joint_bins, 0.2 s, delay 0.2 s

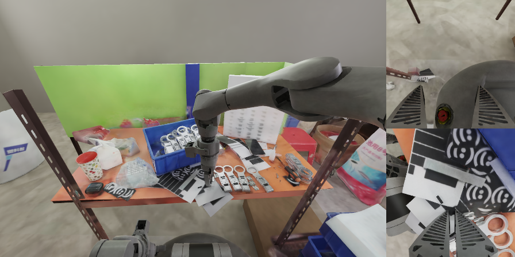R joints 26 -6 -117 -69 68 -67 34, 368 -43 16, -2 -6 -100, 95 -30 0, 11. L joints 95 -1 1 -114 1 65 0, 215 224 -228, 41 0 -91, 0 -100 0, 119. Base. Camera -122 24 588, 87 1 -50, 0 -100 -1

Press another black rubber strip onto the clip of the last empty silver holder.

128 128 128 128 127 128 128 28 128 128 128 128 128 128 128 252 128 128 128
